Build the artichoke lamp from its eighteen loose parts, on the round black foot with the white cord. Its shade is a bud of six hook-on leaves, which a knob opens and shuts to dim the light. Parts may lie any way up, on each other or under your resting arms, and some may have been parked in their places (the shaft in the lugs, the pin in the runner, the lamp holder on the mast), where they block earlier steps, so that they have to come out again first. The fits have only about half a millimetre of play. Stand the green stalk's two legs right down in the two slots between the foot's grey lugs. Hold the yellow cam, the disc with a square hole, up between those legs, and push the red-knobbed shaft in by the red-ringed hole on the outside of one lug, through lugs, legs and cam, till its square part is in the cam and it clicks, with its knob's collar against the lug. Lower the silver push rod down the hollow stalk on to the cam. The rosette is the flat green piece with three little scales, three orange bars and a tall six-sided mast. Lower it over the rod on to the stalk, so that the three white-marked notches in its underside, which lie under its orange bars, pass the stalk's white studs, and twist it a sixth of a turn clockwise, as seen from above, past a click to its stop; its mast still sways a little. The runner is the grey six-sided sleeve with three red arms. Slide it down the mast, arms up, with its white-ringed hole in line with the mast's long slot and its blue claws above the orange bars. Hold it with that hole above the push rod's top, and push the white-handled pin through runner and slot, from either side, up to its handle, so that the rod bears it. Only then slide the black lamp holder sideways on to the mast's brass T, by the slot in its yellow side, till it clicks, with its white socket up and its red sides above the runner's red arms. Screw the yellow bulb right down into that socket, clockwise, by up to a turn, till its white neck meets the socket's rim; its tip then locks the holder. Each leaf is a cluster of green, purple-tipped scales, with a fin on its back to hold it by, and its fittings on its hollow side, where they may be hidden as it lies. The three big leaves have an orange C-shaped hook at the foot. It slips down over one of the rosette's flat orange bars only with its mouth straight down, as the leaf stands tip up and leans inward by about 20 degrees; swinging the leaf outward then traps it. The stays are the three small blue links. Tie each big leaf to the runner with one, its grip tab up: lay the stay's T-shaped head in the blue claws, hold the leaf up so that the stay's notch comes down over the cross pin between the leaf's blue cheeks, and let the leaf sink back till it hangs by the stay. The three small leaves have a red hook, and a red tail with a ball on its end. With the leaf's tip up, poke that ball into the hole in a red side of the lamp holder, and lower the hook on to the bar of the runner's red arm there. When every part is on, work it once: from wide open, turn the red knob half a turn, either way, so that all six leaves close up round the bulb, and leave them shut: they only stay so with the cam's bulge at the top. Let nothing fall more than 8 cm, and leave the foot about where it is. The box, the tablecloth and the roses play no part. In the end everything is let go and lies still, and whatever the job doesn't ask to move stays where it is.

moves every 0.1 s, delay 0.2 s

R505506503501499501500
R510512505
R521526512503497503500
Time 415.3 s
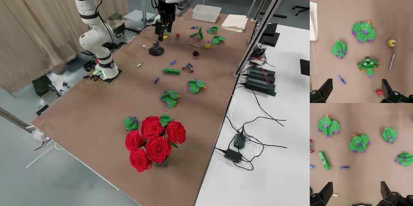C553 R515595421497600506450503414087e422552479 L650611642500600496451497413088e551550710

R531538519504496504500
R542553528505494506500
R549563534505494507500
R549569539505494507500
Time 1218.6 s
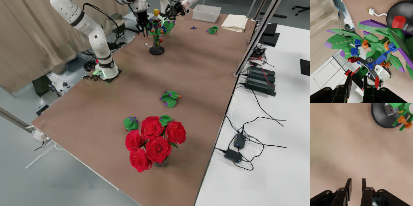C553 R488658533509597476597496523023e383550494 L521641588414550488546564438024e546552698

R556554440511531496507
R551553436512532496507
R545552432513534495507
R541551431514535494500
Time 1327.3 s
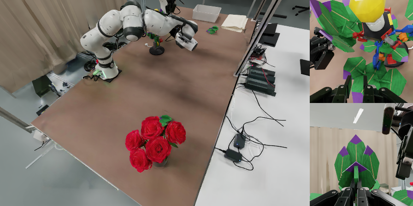C553 R520641565436483575576501565007e470595471 L534641587488586451451538578024e514550730

hold
hold
hold
hold
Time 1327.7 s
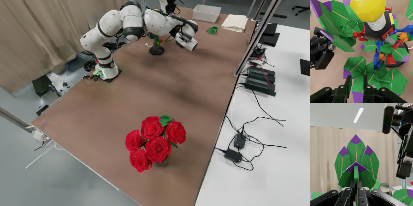C553 R519641565436484575576501565007e471596471 L534641587488586451451538578024e514550730

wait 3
R500501500502500502493
R500503500503499503493
R501504500505499504493
R501504501506500505493
R502504501506500506493
R502503502507500506493
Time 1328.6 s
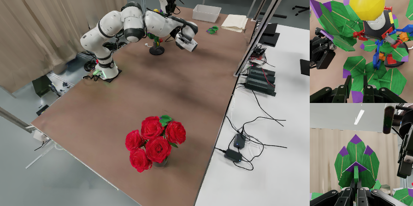C553 R519642565436480574575501566007e471598471 L534641587488586451451538578024e514550730

R502502502507500506493
R503501502507500506493
R503498502505500505493
R503496502504501504493
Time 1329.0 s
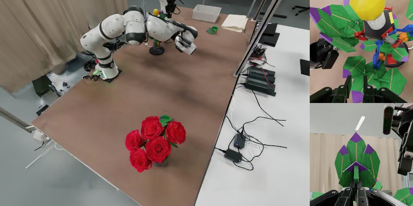C553 R519644565436474572574501567008e473603470 L534641587488586451451538578024e514550730

R503494502503501503493
R503493502502502502493
R503493502
R503493502
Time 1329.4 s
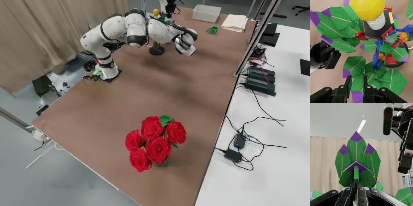C553 R519645565436471571574501567008e474605470 L534641587488586451451538578024e514550730

R503493502
R503493502
R503493502
R502494502
R501495502
R500497501
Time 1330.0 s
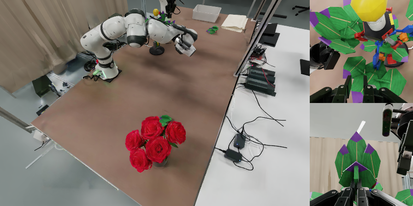C553 R520644565437470571575501567008e474605470 L534641587488586451451538578024e514550730

R499498501
hold
hold
hold
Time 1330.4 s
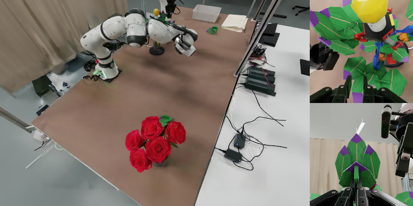C553 R520643565438469571575501566008e474605470 L534641587488586451451538578024e514550730

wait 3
R499501500500499501493
R499502500501499502493
R499504500503499503493
R499505501504499503493
R500506501505498504493
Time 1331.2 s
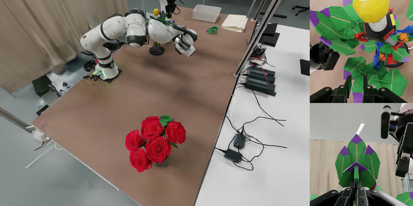C553 R520643566438467571575502566008e474606470 L534641587488586451451538578024e514550730

R500507501506498504493
R501507501507498505493
R502508501507498505493
R503507500506498504493
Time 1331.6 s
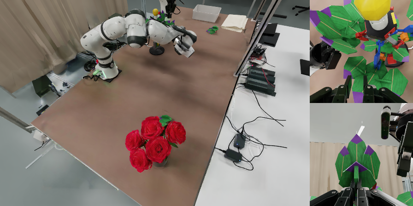C553 R519644566439463570574503567008e475607470 L534641587488586451451538578024e514550730

R504506500505498502493
R504505500504498501493
R504504500503499500493
R504504500
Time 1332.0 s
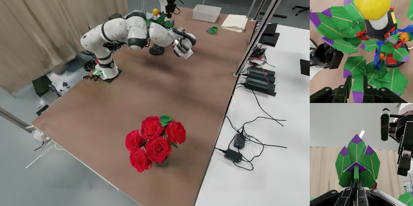C553 R518645566439460569574503567008e475609470 L534641587488586451451538578024e514550730

R504504500
R504504500
R504504500
R504504500
R503504500
R502504500
